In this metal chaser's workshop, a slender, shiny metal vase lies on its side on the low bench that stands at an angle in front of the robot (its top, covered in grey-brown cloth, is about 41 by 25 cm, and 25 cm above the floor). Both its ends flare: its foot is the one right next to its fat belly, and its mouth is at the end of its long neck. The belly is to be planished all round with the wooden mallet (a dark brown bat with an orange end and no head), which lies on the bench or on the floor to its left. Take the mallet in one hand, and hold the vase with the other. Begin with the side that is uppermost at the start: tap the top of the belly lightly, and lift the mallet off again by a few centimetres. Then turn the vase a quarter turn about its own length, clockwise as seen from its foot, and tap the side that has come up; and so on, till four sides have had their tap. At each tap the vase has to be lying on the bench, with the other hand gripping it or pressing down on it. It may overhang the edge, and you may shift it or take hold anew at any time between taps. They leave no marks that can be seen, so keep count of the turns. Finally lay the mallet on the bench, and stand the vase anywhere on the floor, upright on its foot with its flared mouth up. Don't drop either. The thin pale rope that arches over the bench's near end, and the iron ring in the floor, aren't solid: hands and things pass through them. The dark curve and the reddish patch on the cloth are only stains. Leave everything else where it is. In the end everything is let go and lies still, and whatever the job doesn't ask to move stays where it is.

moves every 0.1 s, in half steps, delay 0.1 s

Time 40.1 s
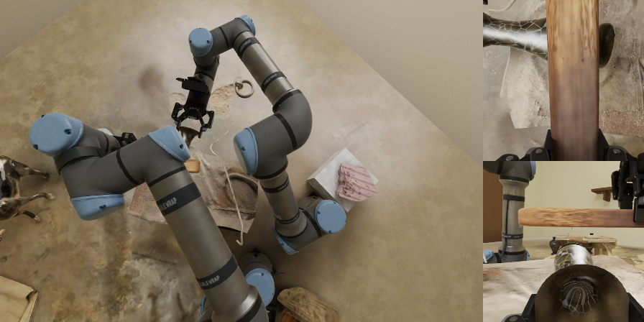C580 R451697304477499403403496523079 L419679279501600499491500400041

L500546497
L500544497
L501540496
L501534496
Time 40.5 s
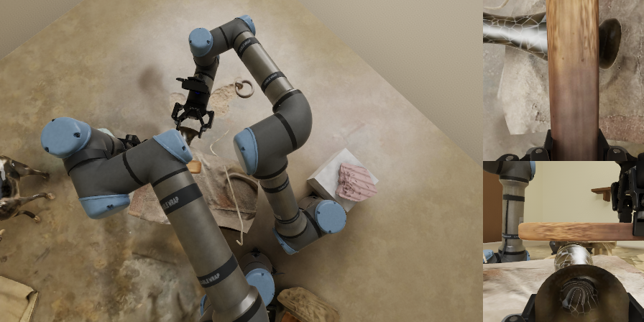C580 R451697304477499403403496523079 L419685279501600499491500400041

L501528496
L500502497
L500478497
L500446497
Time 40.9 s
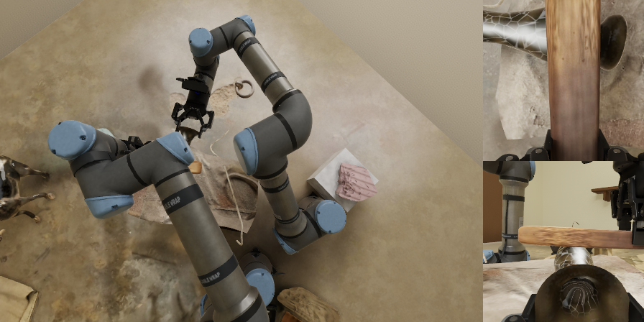C580 R451697304477499403403496523079 L419688279501600500491500400041

L500418497
L500430497
L500448497
L500470497
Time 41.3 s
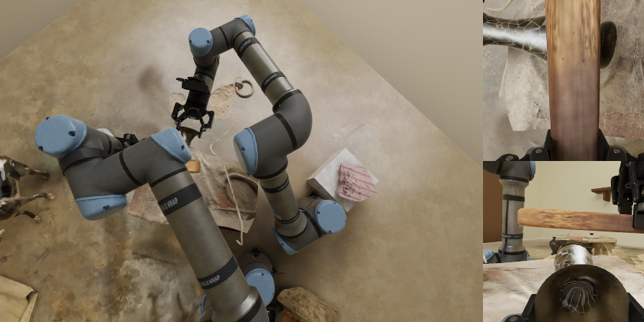C580 R451697304477499403403496523079 L419680279501600500491500400041

L500484497
L500492497
hold
hold
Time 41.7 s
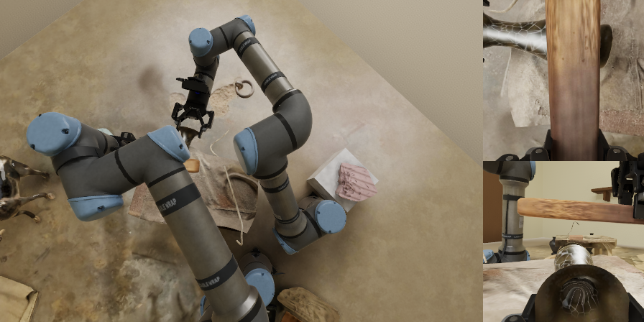C580 R451697304477499403403496523079 L420677278501600500491500400041

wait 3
R504500498502500515490 L504502498
R508502497505500532490 L508502497
R514502497510500548490 L513502495
R517500497512500558490 L518502495
